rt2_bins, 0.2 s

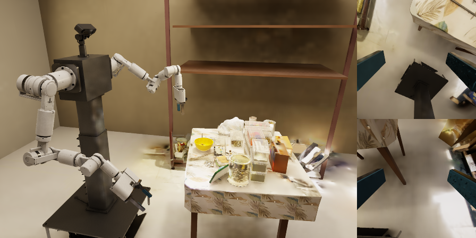R 513 -406 -54, 73 3 -68, 2 -100 -3, 94. L 508 394 159, 7 4 -100, 50 -87 0, 94. Base. Camera 908 -1380 761, -22 91 -34, 97 23 0

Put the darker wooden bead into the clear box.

0 128 128 128 128 128 128 0 128 128 128 128 128 128 0 136 130 125
